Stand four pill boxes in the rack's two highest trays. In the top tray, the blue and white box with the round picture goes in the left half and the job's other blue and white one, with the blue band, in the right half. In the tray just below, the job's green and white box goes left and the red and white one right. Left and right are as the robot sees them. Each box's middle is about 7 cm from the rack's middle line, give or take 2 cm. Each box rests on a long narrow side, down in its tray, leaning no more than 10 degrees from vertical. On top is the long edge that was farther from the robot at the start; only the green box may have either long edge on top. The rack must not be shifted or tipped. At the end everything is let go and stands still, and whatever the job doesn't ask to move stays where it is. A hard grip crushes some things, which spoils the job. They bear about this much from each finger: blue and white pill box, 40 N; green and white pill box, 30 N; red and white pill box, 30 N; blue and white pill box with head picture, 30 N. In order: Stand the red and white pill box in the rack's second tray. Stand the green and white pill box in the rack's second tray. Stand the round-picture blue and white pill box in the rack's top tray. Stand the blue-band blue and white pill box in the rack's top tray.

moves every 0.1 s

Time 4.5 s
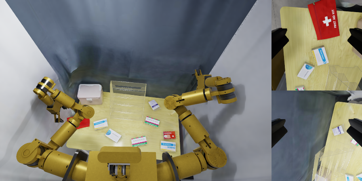C559 R596728398502584554504554416092e548696345 L363797367500600504501496600092e412746355

R500502505500504498500 L506503506499503500500
R496504509500506497500 L512506512498507499500
R491510520502511493500 L525512523495515498500
R489515530503517489500e487560504 L534517533493521497500e520492491
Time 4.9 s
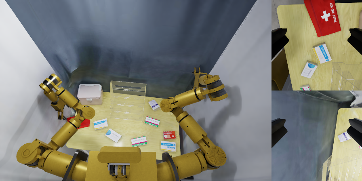C559 R597728403514582555495556417092e544703345 L368800372502600499511501599092e415746354

R475527536505512487500e488577502 L540518536493524497500e517490494
R473535539507507485500 L542517538494524496500
R460541533507499486500 L539517536495523496500
R451545527505493487500e496573481 L537515535496522495500
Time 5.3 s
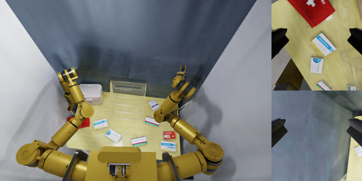C559 R583740421537568563499568427092e538736340 L387809389505599487548509587092e418742353

R445547519503488489500e506566484 L540513535498523492500
R449545513502486489500 L544511534500524489500e482497511
R446544505500484491500 L550507528503525485500e484501509
R443545498498482492500e511541483 L551506522505526482500
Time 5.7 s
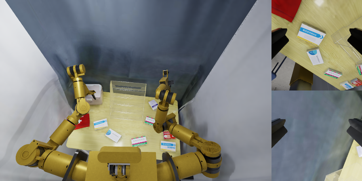C559 R560756427532561573525569432092e540758332 L408814402518597485577495564092e413740357

R443544492496481492500e517536489 L557500513506526479500
R449541489495481490500 L560495505506526478500
R448541483494478490500 L561492496506525478495
R448542478493477489500e515523492 L560490490506524478495e496509500
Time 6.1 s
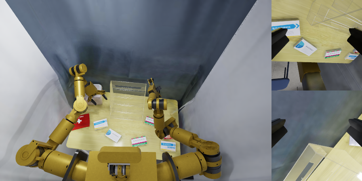C559 R537772422517562576554559440092e545771327 L434812402543588481588463529090e412740358

R453543473492476487500e521520500 L560489484505523477490e496514498
R460541471492474484500 L554492477505523478490
R466542467491472481500 L554491473504521477490
R470543463491471479500e521511506 L554492469503519477490
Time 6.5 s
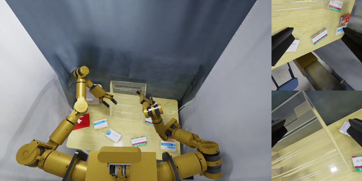C559 R519790409503569572586535463092e552778326 L457807392563571468575433498076e411745357

R480542463491471478500e527508513 L550494467502516478490
R491538467492470476500 L547496466502514479490e501524491
R498536467492470477500 L533498475501510485490e498523493
R504535467492471477500 L517504483500506492490
